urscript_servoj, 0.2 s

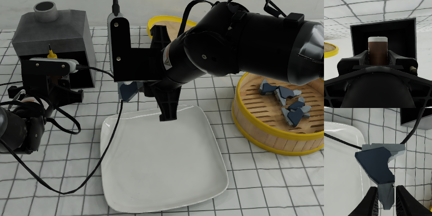R joints 47 113 -97 -11 37 -47, 382 89 170, 51 41 -76, 81 8 59, 15. L joints -2 116 -49 1 -45 3, 505 291 76, 95 -2 -32, 5 100 8, 35. Camera -4 67 527, 68 -1 -74, -3 -100 -1
servoj([0.8126, 1.9783, -1.6905, -0.1963, 0.6494, -0.8140]) # right
rq_move(216) # right
servoj([-0.0375, 2.0255, -0.8545, 0.0250, -0.7923, 0.0537]) # left
rq_move(166) # left

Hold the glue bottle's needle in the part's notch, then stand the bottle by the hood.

servoj([0.7926, 1.9999, -1.7035, -0.0675, 0.6717, -0.5869]) # right
rq_move(255) # right
servoj([-0.0241, 2.0888, -0.8720, 0.0077, -0.8351, -0.0227]) # left
rq_move(209) # left
